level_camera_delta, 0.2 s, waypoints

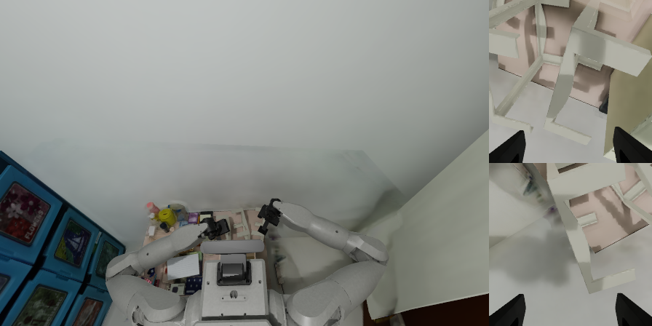R 101 1070 509, -7 98 19, -87 -15 46, 63. L -151 1086 454, 15 94 31, -92 24 -31, 63. Camera 1386, -2 76 65, 100 3 0

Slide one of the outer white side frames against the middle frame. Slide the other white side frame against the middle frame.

R491499500500488494495 L523486517492522518495
